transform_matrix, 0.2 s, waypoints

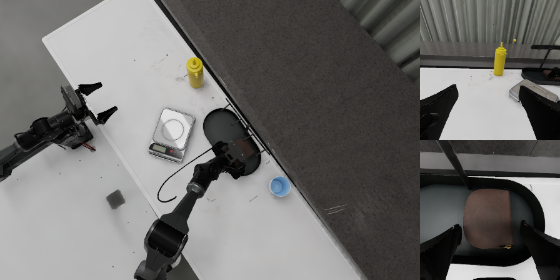R 463 -119 39, 59 2 -81, 7 -100 2, 99. L 186 297 175, 98 1 -17, 1 -100 0, 100. Camera 316 -169 1096, 10 14 -98, 83 -55 0
right matrix: 0.808 0.066 0.585 0.463 0.064 -0.998 0.023 -0.119 0.585 0.019 -0.811 0.039; gripper: 0.099
left matrix: 0.173 0.006 0.985 0.186 0.005 -1.000 0.006 0.297 0.985 0.004 -0.173 0.175; gripper: 0.100

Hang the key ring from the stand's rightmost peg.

right matrix: 0.812 0.053 0.581 0.440 0.045 -0.999 0.028 -0.114 0.582 0.003 -0.813 0.090
